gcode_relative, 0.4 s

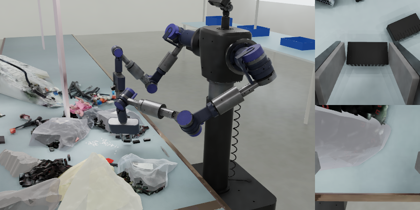R 421 -467 123, 1 0 -100, 1 -100 0, 90. L 492 -42 41, -22 -49 -84, -91 42 0, 39. Camera 941 1674 883, -32 -88 -34, -94 34 0

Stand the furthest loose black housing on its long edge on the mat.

T2 G91 G1 X-3.0 Y12.4 Z5.7 A10.8 B-4.9 C-12.0 S35.6
